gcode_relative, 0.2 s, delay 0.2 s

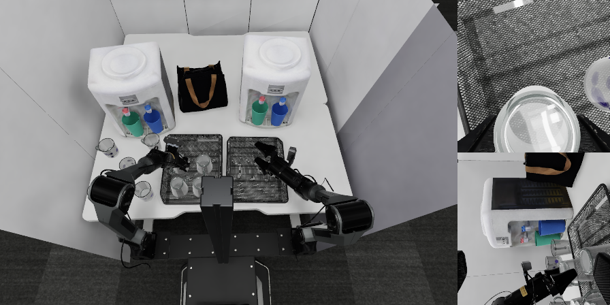R 291 -138 235, 72 68 -13, -11 -7 -99, 99. L 332 194 91, 39 -14 -91, -33 -94 0, 60. Camera -162 -4 1091, 47 -2 -88, -3 -100 1

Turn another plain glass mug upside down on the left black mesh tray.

T1 G91 G1 X0.0 Y0.0 Z0.0 A0.0 B0.0 C0.0 S99.6
T2 G91 G1 X0.3 Y0.0 Z-3.1 A0.0 B0.0 C0.0 S50.0
